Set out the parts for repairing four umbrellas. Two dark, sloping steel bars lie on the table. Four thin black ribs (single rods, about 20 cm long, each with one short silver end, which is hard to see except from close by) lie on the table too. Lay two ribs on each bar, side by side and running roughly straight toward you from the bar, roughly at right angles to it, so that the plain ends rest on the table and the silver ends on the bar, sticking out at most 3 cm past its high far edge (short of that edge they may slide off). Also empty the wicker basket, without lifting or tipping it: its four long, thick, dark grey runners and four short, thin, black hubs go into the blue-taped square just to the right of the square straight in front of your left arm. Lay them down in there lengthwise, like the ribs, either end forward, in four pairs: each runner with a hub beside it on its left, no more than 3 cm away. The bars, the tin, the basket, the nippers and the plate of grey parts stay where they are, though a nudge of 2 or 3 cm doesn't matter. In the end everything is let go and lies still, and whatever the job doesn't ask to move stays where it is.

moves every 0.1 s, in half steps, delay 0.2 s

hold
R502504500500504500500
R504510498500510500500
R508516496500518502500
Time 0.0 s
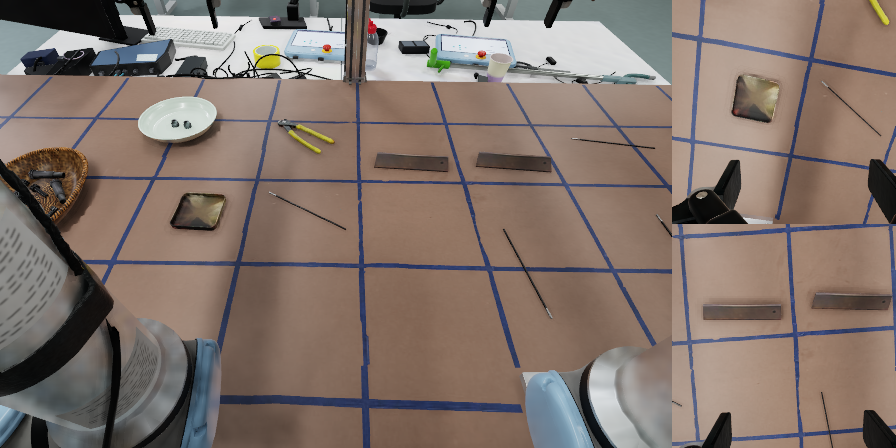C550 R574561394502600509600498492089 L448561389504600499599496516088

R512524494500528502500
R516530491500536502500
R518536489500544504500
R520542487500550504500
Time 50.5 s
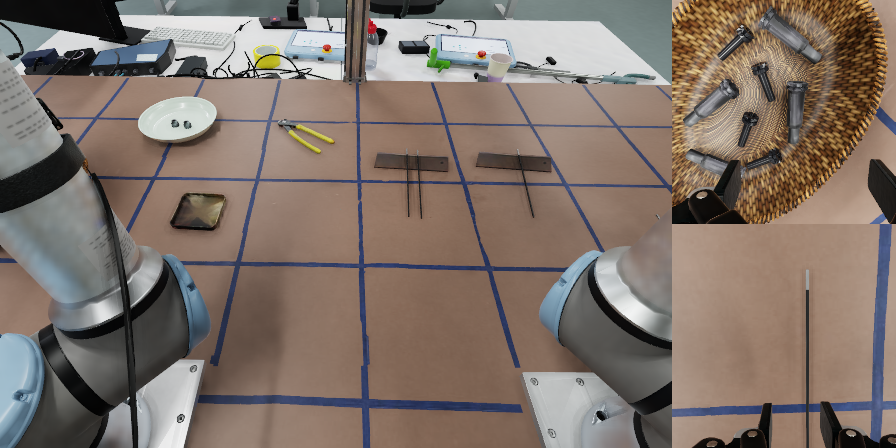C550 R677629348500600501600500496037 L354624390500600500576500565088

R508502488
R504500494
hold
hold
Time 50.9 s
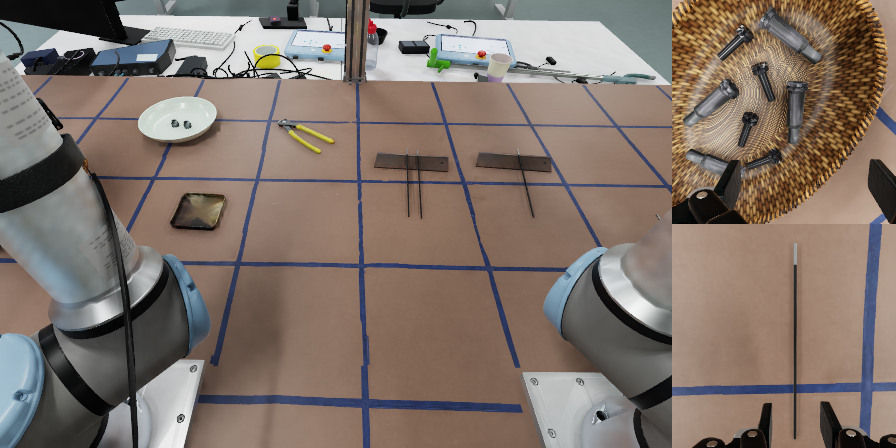C550 R679630345500600500600500497037 L354624390500600500576500565088

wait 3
R500510506
R500522512
R501532518
R501540520
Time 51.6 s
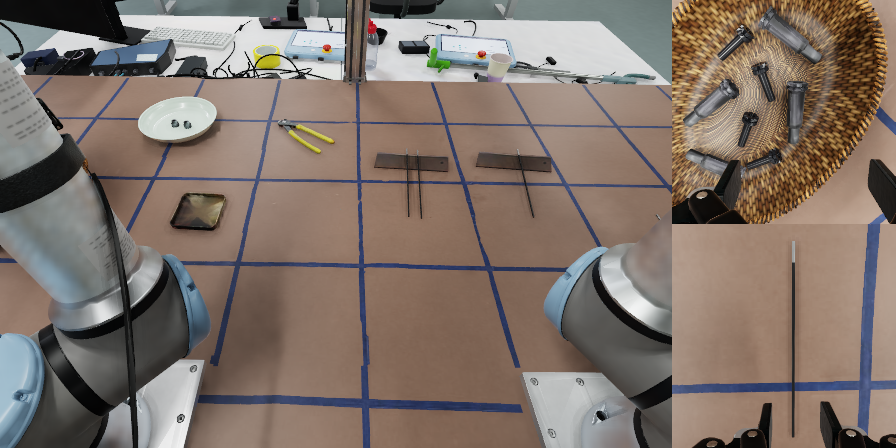C550 R679630344500600500600500497037 L354624390500600500576500565088

R501544522
R501540520
R499540520
R499540520
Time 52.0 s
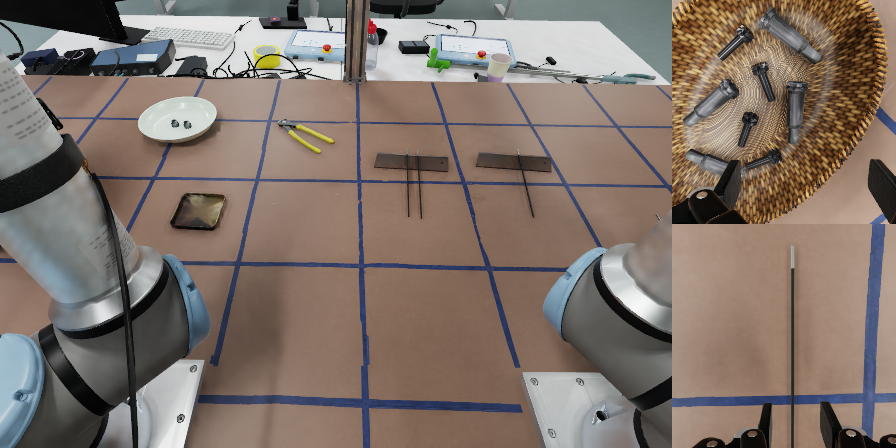C550 R680635347501600500600500497037 L354624390500600500576500565088

R499542522
R501544522
R501546524
R501540520
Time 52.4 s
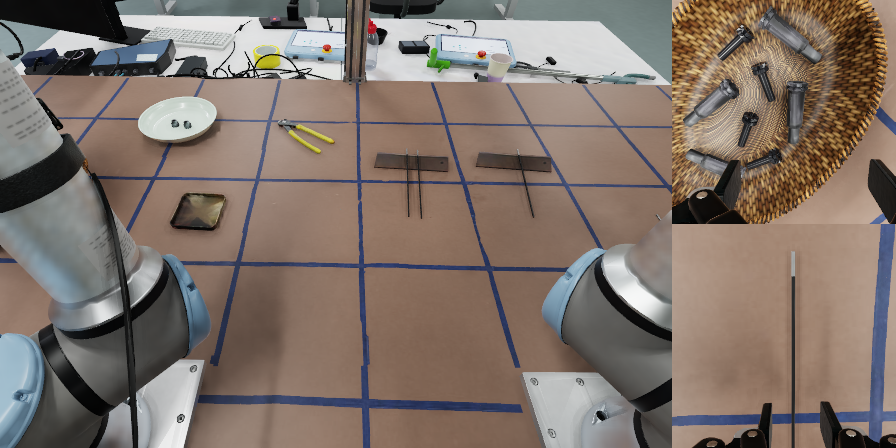C550 R680640350500600500600500497037 L354624390500600500576500565088

R501540516
R500542510
R500536506
R498530504
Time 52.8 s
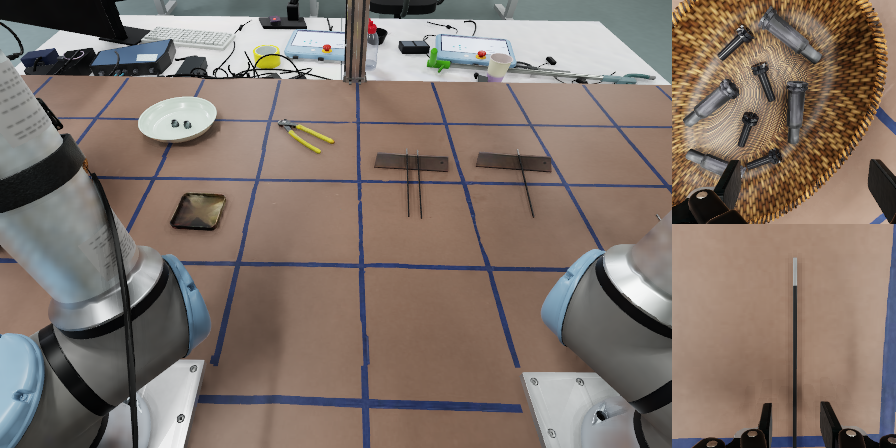C550 R680645351500600500600500497037 L354624390500600500576500565088

R498522502
R498516502
R498510500500500502484
R498508500500500502484
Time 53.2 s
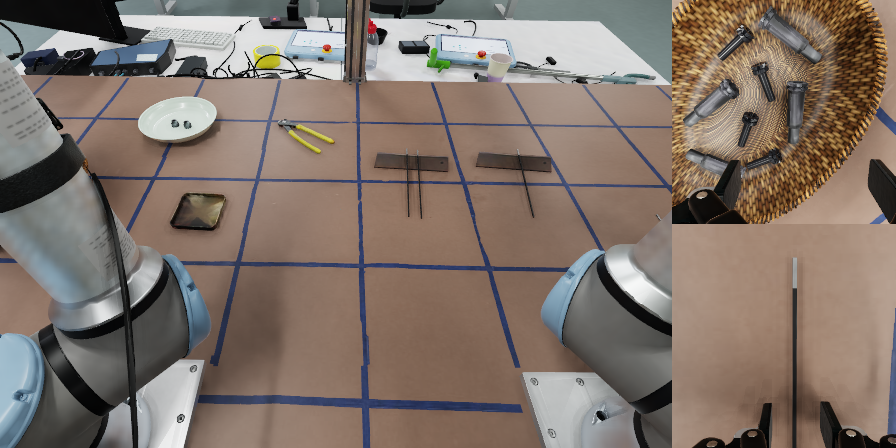C550 R680647352500600500600500497037 L354624390500600500576500565088

R498506500500500502464
R498504500500500500464
R498504500500500500471
R500502500500500500480
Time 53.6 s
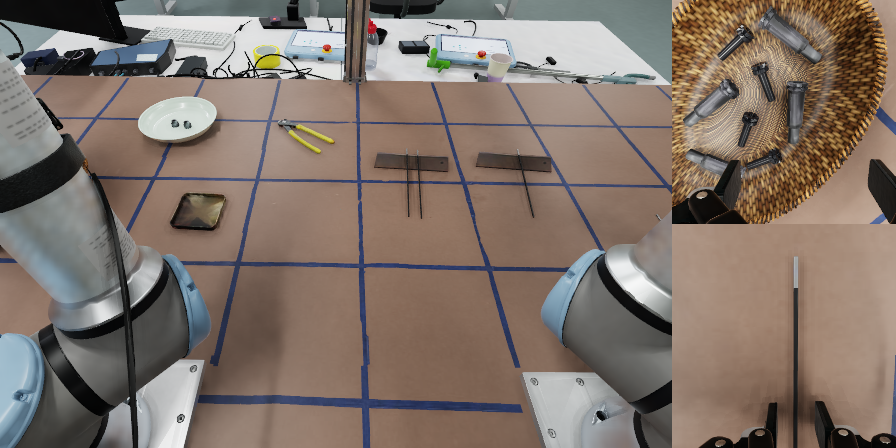C550 R680648352500600500600500497020 L354624390500600500576500565088

R500500500500500500488
hold
R500452500
R500406500
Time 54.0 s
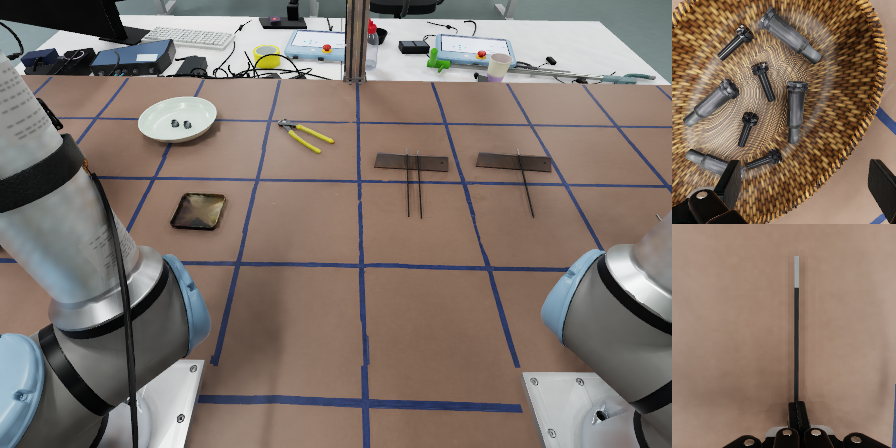C550 R680648352500600500600500497002 L354624390500600500576500565088

R484372513
R469356525
R444366542
R426382555
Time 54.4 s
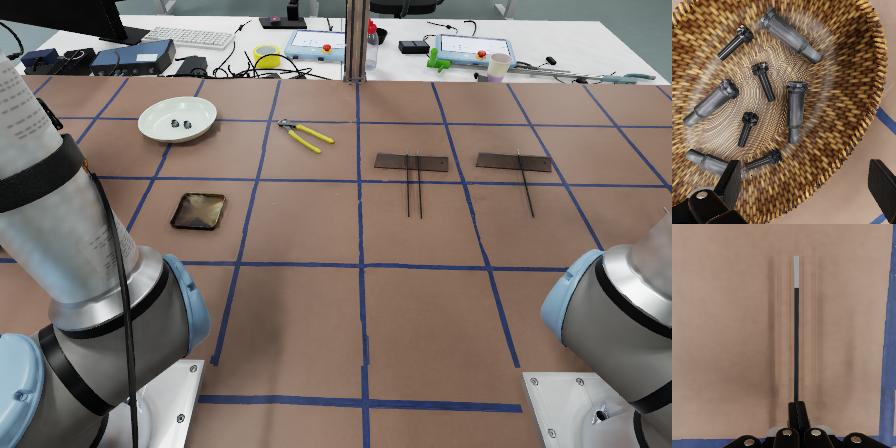C550 R678636353500600500600500497002 L354624390500600500576500565088

R438416547
R455444534
R473468519
R486482511
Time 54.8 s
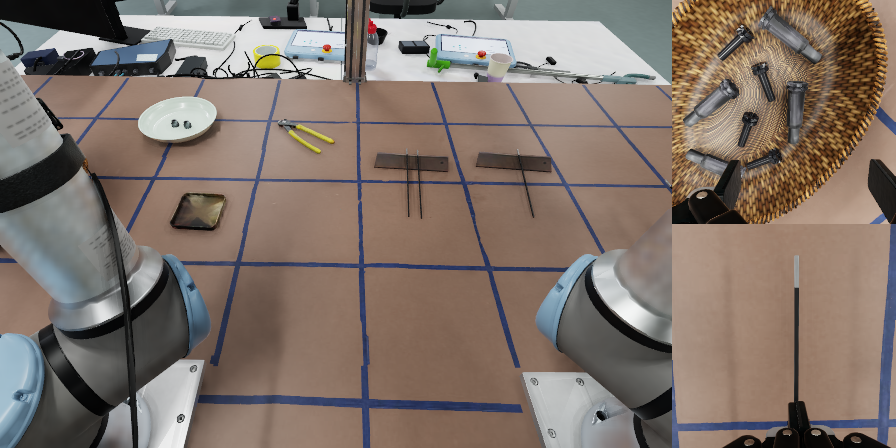C550 R671626358500600500600500497002 L354624390500600500576500565088

R494490504
R498492502
R500494502
hold
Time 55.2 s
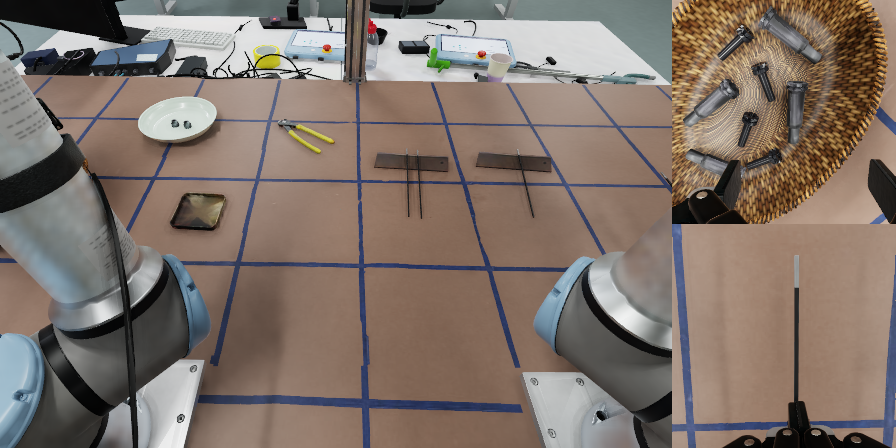C550 R670624359500600500600500497002 L354624390500600500576500565088

hold
hold
hold
hold
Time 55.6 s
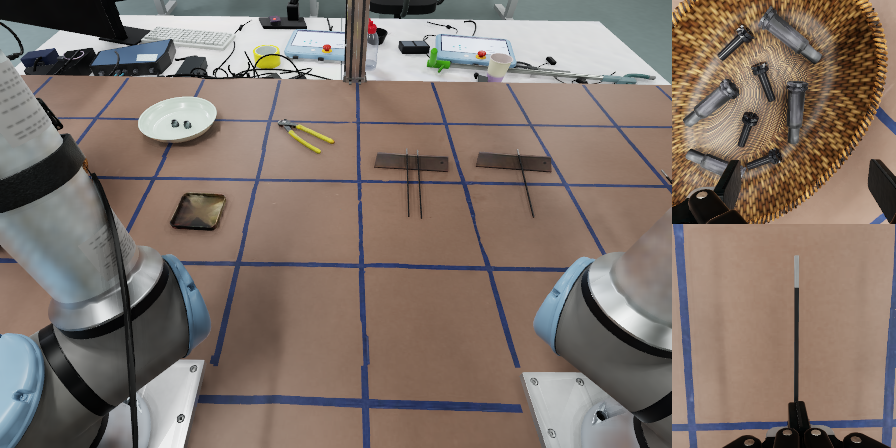C550 R670623359500600500600500497002 L354624390500600500576500565088

R490504512
R466512545502502498499
R426520593504504498499
R374532641508506496499
R317542679512508496499
R340536649510506498499
R302542656512508498499
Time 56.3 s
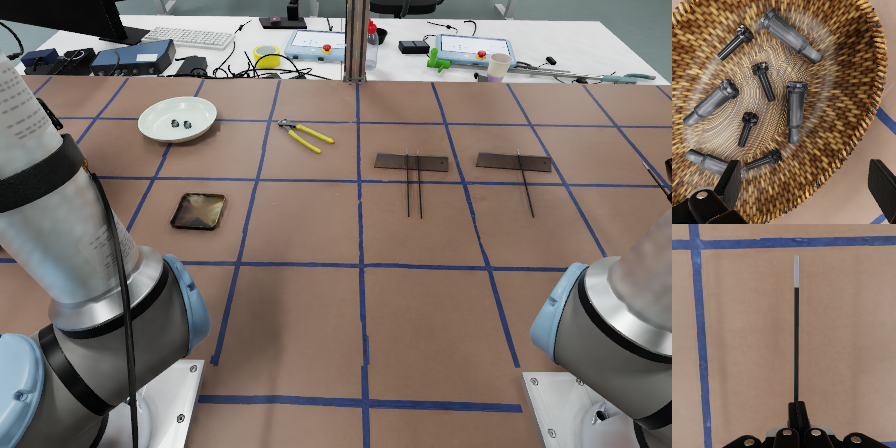C550 R660626371502600502600499495002 L354624390500600500576500565088

R272544651514508499499
R312536616512506502499
R294538608512506502499
R301536588510506504499
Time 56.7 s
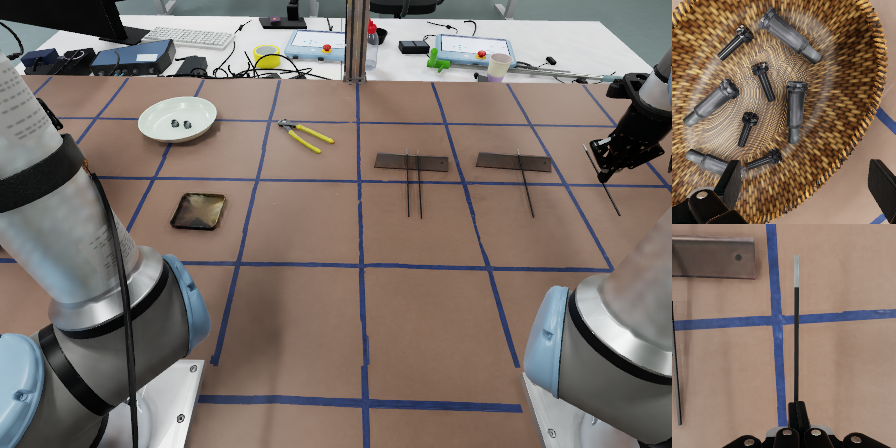C550 R636630390503600507600498492002 L354624390500600500576500565088

R329530569508504504499
R374522547506504504499
R421514527
R457510514
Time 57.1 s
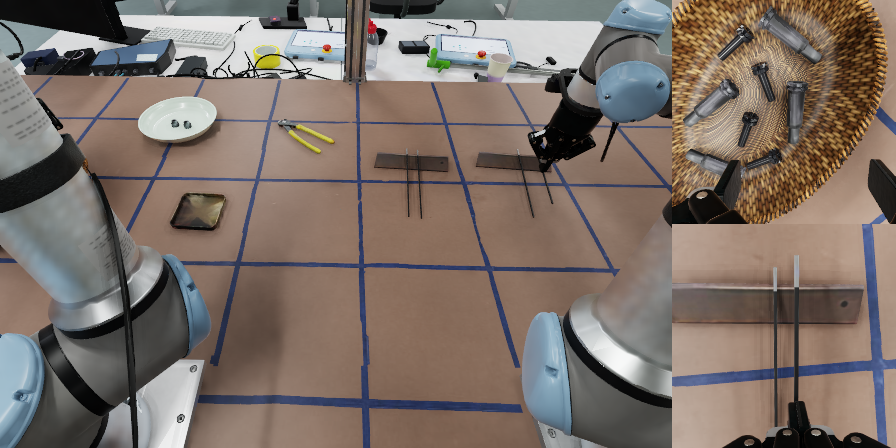C550 R614634400502599511599499490002 L354624390500600500576500565088

R478506507
R490504502
R496502502
hold
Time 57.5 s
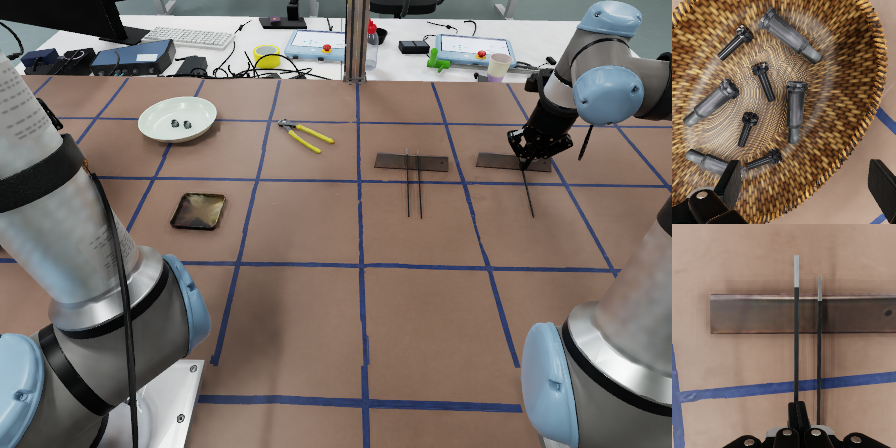C550 R609635402501599512599500489002 L354624390500600500576500565088

hold
hold
hold
hold
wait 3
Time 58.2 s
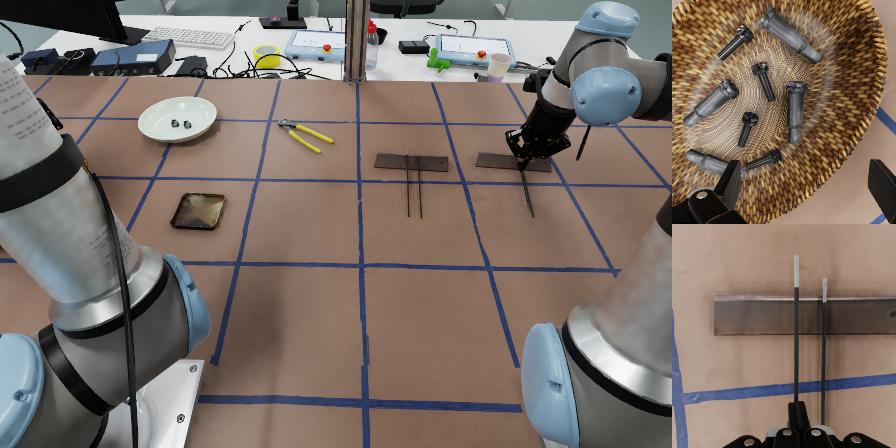C550 R609635402501599512599500489002 L354624390500600500576500565088

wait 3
R498512498
R498524498
R498536496
R498546494
R498550494
